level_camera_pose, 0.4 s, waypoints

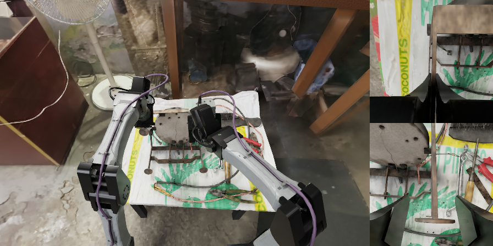R 61 638 451, -5 63 77, 100 -1 7, 68. L -168 648 490, -3 89 45, 100 1 4, 4. Camera 854, -1 78 62, 100 2 0
R515660363495563577600499507068 L458662373497589545600501504004

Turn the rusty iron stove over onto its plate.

R515659363496563578600499506026 L458662373498589545600501504000
